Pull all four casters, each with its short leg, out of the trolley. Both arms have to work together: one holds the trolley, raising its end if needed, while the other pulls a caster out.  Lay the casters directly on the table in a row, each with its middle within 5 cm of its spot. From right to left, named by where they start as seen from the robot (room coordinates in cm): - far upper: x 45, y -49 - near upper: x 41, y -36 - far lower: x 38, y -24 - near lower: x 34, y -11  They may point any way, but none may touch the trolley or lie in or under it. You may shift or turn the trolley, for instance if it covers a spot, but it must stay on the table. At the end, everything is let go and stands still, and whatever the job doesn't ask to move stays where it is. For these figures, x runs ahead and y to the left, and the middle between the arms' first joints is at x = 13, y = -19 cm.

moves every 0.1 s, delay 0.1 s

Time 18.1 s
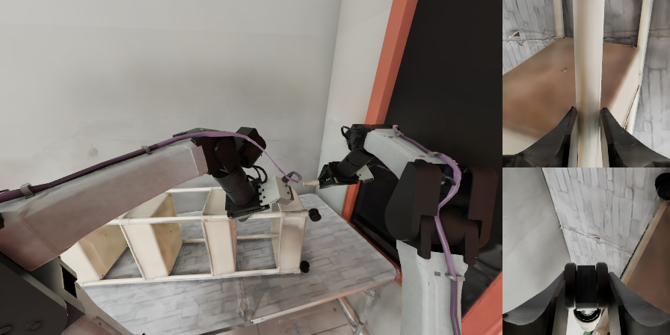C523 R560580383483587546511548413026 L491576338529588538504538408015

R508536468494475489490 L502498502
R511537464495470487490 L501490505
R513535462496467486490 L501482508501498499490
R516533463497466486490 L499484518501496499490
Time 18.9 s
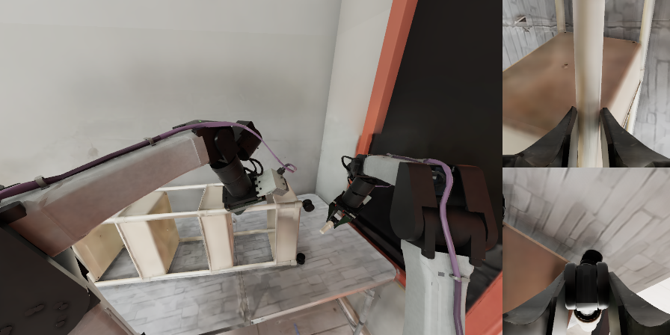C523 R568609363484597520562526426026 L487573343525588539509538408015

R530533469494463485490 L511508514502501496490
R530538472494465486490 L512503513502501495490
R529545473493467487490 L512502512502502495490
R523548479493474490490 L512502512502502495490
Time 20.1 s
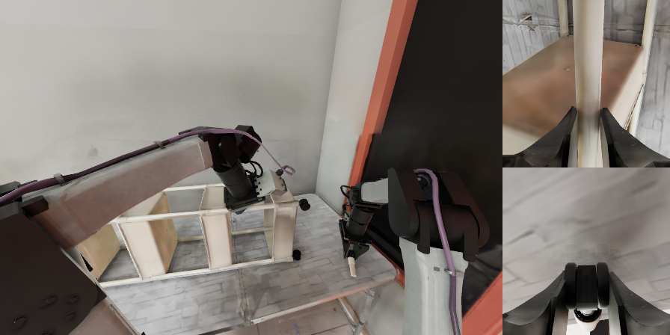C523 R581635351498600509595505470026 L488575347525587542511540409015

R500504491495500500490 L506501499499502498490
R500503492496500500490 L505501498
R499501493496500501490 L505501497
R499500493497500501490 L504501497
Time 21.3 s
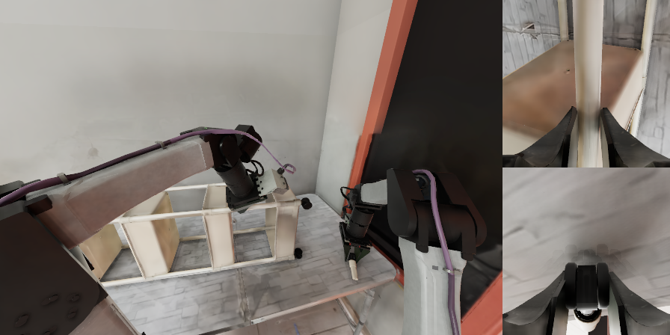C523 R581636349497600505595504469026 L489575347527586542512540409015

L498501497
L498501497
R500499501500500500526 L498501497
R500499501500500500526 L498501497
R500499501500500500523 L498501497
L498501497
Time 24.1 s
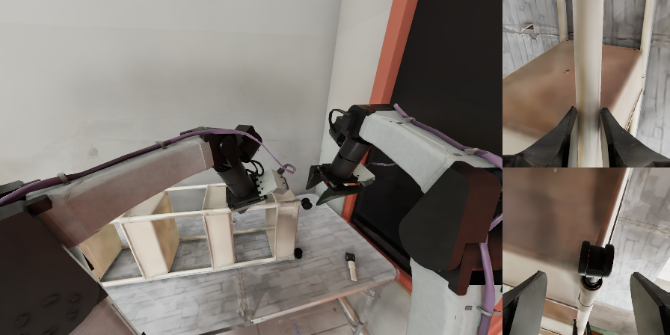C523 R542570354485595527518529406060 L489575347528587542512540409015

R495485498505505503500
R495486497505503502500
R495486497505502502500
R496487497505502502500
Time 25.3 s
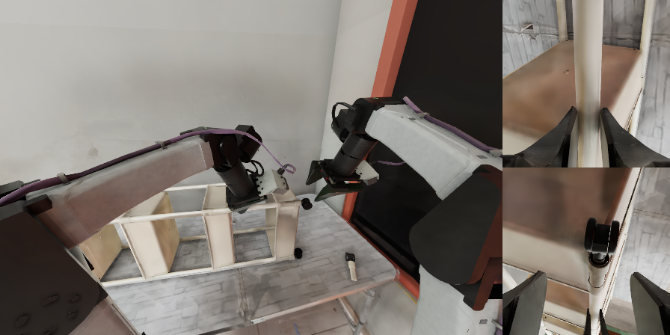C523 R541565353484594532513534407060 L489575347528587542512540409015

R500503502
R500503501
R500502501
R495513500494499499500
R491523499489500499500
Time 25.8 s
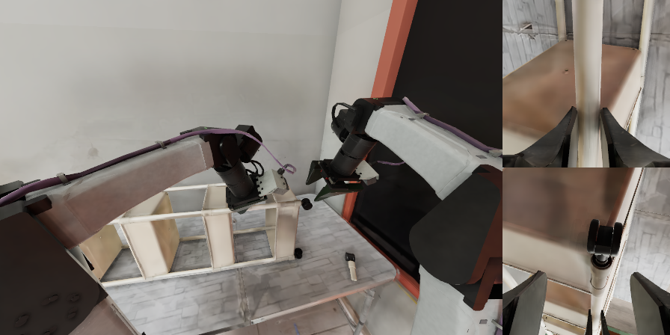C523 R541566353484594532513534407060 L489576347527587541511540409015

R488532499486500498500
R489537498484501498500
R495531497487502497500
R499523497491503497500
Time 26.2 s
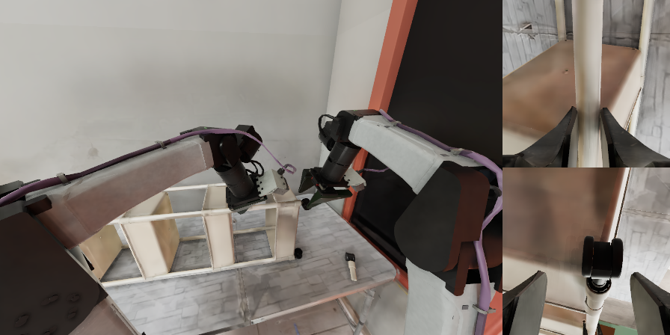C523 R536574354483596521515524404060 L489576347527587541511540409015

R503513497495503498500
R504506497497502498500
R503502499
R503501499
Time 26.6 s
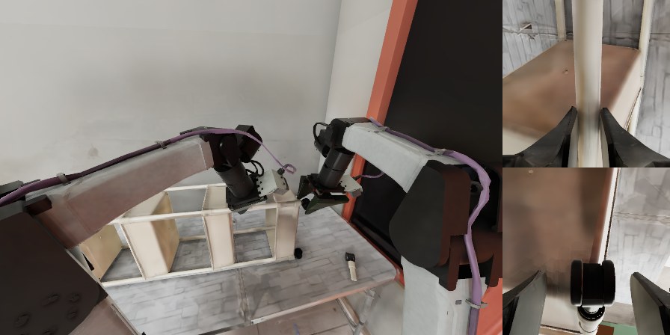C523 R535579354484597516514518403060 L489576347527587541511540409015

R503501499
R503501499
R503501499
R502501499
hold
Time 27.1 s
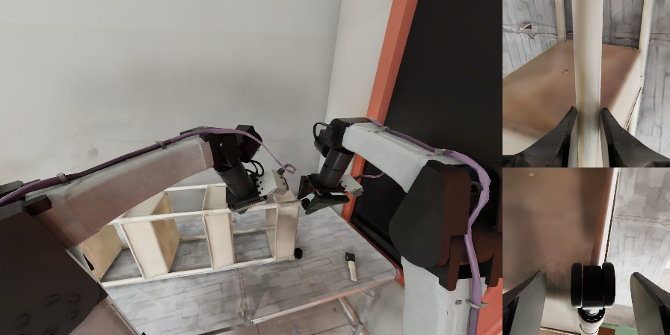C523 R536579354485598516514518403060 L489575347527587541511540409015

hold
hold
hold
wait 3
R500499500500500500460
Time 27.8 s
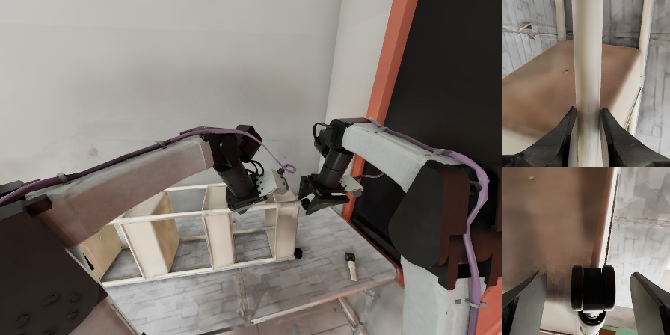C523 R536579354486598516514518403060 L489575347527587541511540409015

R500499500500500500460
R500499500500500500460
R500498501501500500475
R500498501501500500475
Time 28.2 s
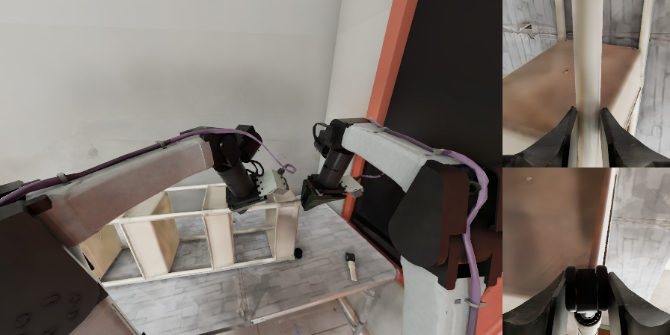C523 R536579354486598515514517402026 L489575347527587541511540409015

R500498501501500500475
R505498502
R511498503
R520498504502500501490
R528498505503499501490
R541498507504500500490
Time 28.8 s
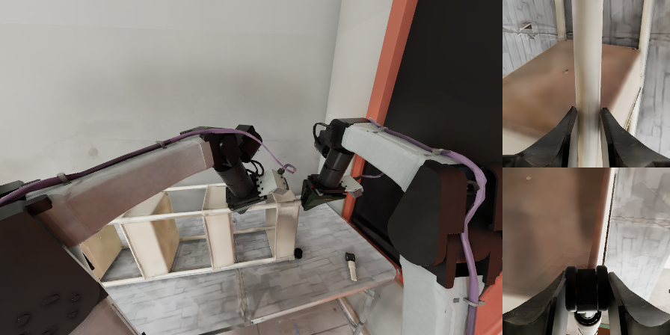C523 R536579354485598514514517402026 L490575347528587541511540409015

R551499509505501499490 L498501500
R554500511505501498490 L496501500
R543500509505498499490 L496501500
R527501507504495499490 L496501500
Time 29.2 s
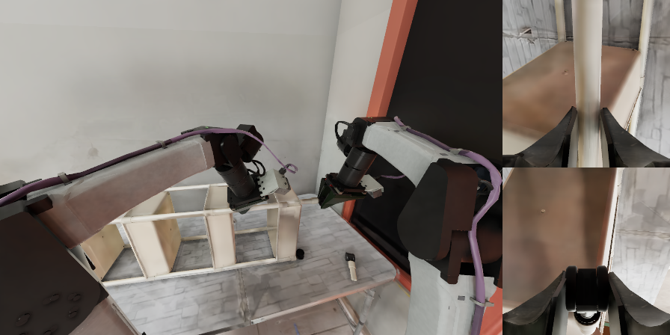C523 R551579355485597517509518402026 L491575346529587541510539409015

R518501505504495500490 L496501500
R511500503503496500490 L497501500
R506499503503496500490 L497501500
R503499503503497501490 L497501500
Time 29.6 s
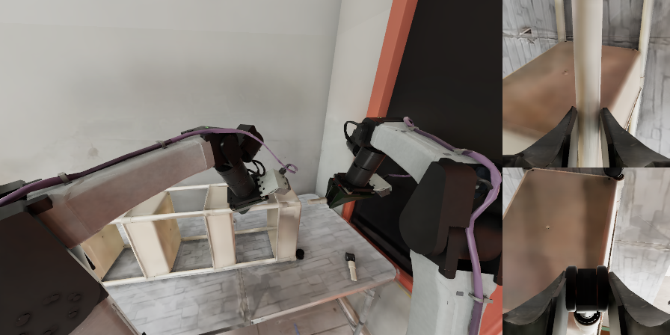C523 R557579356486597518511520403026 L491575346529587541510539409015

R503500502502497501490 L497501500
R503500502502498501490 L497501500
R502500502502498501490 L497501500
R502500502 L497501500
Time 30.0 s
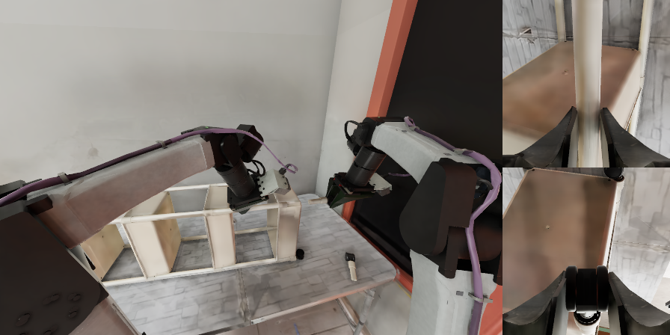C523 R557579356487597518513520403026 L491575346529587541510539409015

L497501500
L498501500
L498501500
L498501500
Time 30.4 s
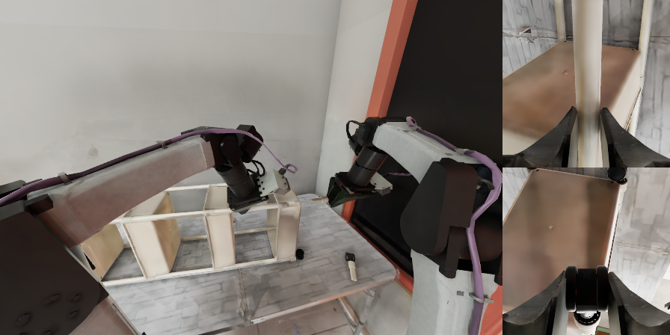C523 R558579357486597520514522403026 L490575346528587540510539409015

L498501500
hold
hold
hold
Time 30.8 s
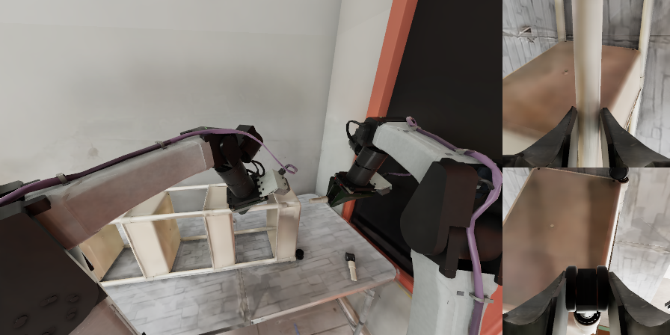C523 R558579357485597520514522404026 L490576346528587541510539409015

hold
hold
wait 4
R505515492498499498490
R511530485497497495490
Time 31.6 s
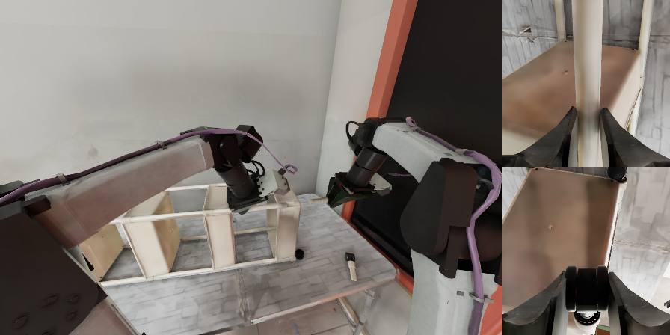C523 R558580357485597519514521403026 L490576346528587541510539409015

R512550473495496492490
R512555469499495489490
R503557469502495487490
R497559475504496485490
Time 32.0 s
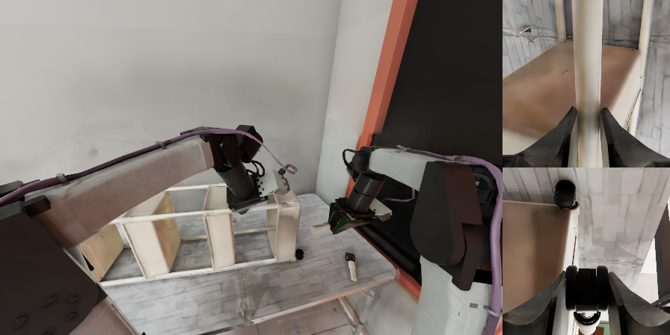C523 R558600345486599505517507402026 L490576346528587541510539409015

R494562483504497485490
R490564488504498486490
R496555499506500488490
R501546508507502490490
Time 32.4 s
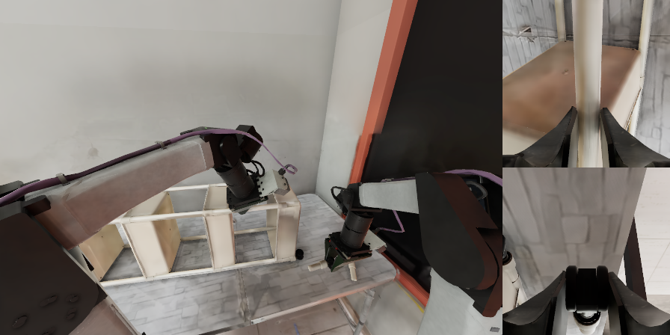C523 R554624332494600497523498403026 L490576346528587541510539409015

R505531516508502492490
R505525515506502494490
R504515510504502495490
R503508507503501495490
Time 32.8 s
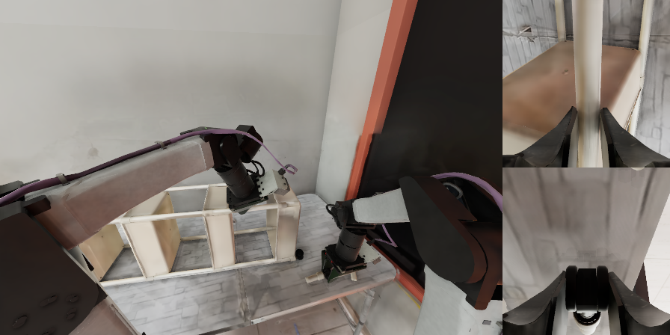C523 R554634334498600502522502402026 L490576346528587541510539409015

R502503505502501495490
R502502502500501496490
R502502500499501496490
R502502499499501496490
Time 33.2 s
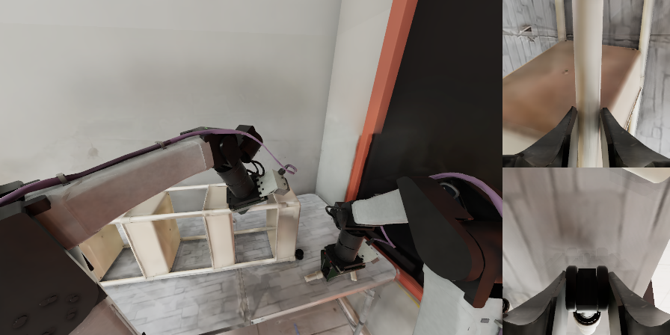C523 R554635335499600505521505402026 L490576346528587541511540409015

R502502499499500497490
R501501499
hold
hold
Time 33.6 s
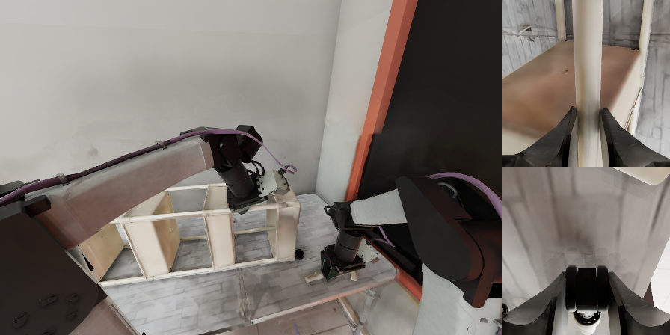C523 R554636335502600504521504402026 L490576346528587541511540409015

hold
hold
R500500500500500500526
R500500499500500500526
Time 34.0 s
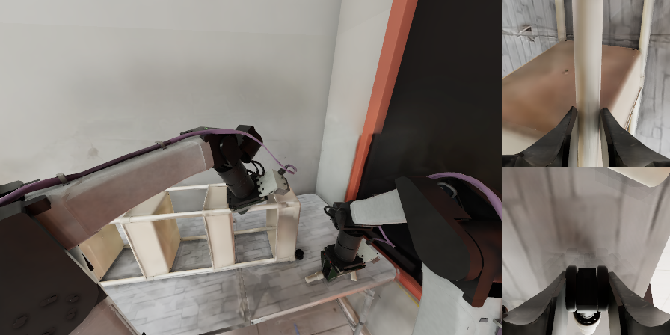C523 R554636335503600504521504402027 L490576346528587541511540409015

R500500499500500500522
R500500499
hold
hold
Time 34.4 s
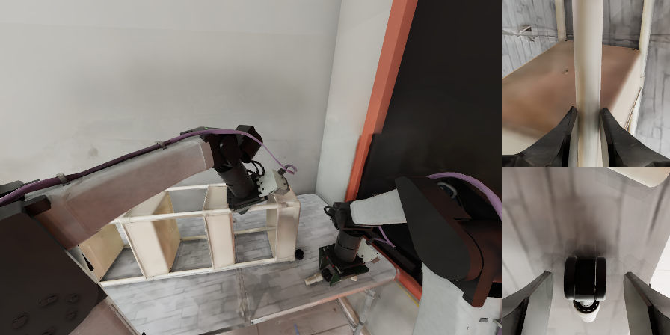C523 R554636335503600504521503402050 L490576346528587541511540409015

hold
R499485501
R498470502
R494456514501501501500
R491445528503501502500
R485451546504502503500
R479464554502503505500
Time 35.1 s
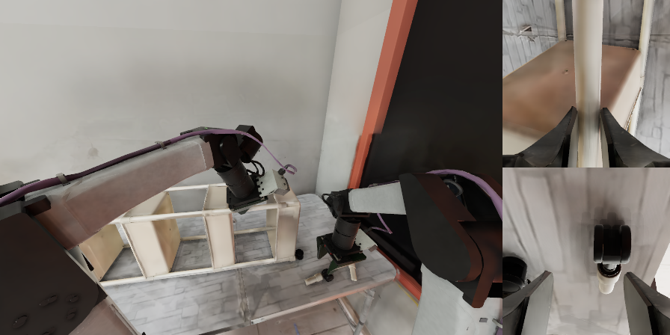C523 R553625342503600506521506402050 L490576346528587541511540409015

R474484559499503507500
R472494561498504509500
R470496564500504510500
R469495567502504510500
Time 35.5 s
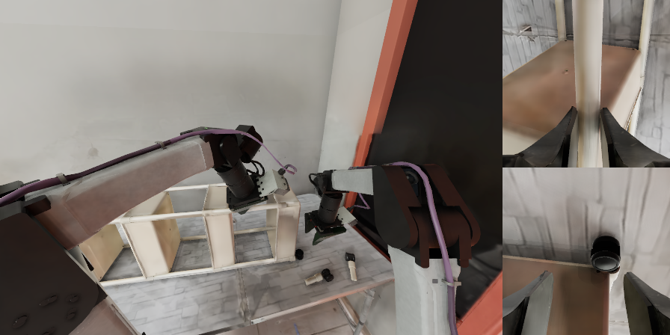C523 R547621364500600510519510402050 L490576346528587541511540409015

R468497564502503511500
R468501559502502511500
R472503543500501510500
R477504530499501509500
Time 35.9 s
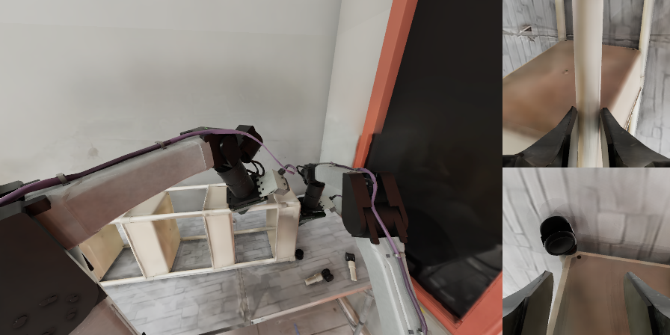C523 R539622388494598516516517403050 L490576346528587541511540409015

R484501513497501507500
R490498503497501506500
R493496497497500505500
R494496498498500505500
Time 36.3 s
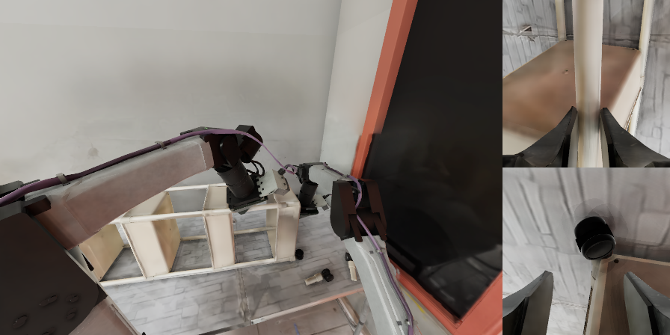C523 R536623393490598516514517403050 L490576346528587541511540409015

R495496500499500504500
R495496501500500504500
R496498501500500503500
R498500500
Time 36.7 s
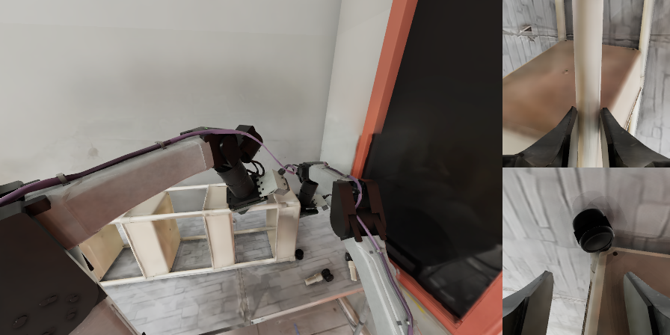C523 R535622393488598515514517402050 L490576346528587541511540409015

hold
hold
hold
hold
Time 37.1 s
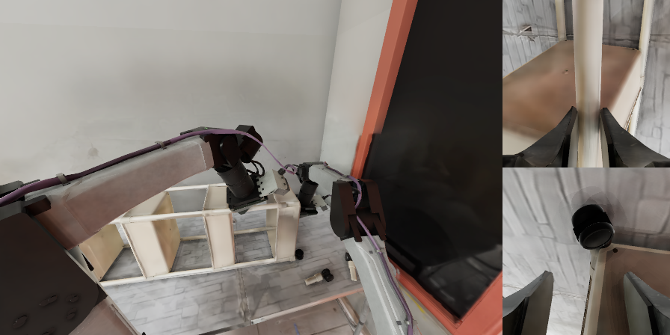C523 R534622393487598514514516402050 L490576346528587541511540409015

hold
R497511501499500500500
R492522502497500499500
R489534503496500499500
R485539503496499499500
R487531503
R491520507
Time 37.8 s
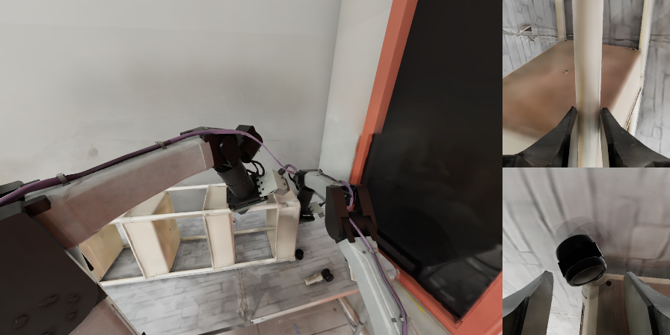C523 R531635392487599506514508401050 L490576346528587541511540409015

R496507509504500500500
R498502508504500500500
R498502506503500499500
R498502505
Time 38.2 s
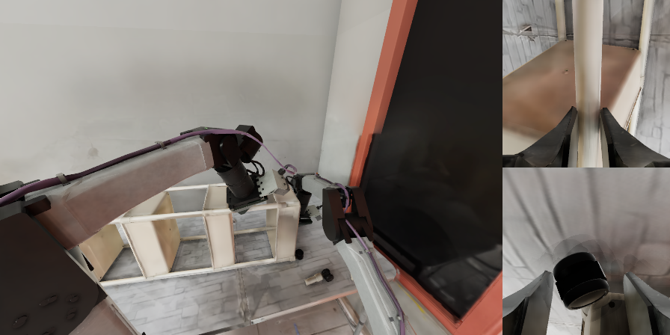C523 R531636393487599507514509401050 L490576346528587541511540409015

R498502505
R498502505
R498502504
R499501503
R499501502
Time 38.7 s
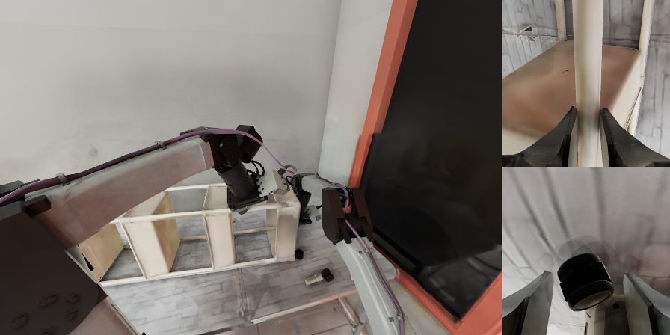C523 R530636394487599509514510402050 L490576346528587541511540409015

hold
hold
hold
hold
R499501499500500500460
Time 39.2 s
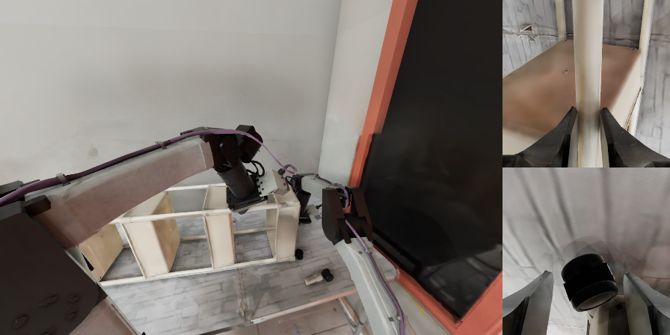C523 R530636394487599510514511402050 L490576346528587541511540409015

R499501499500500500460
R500501498500500500465
R500501497499500500466
R500501497499500500466
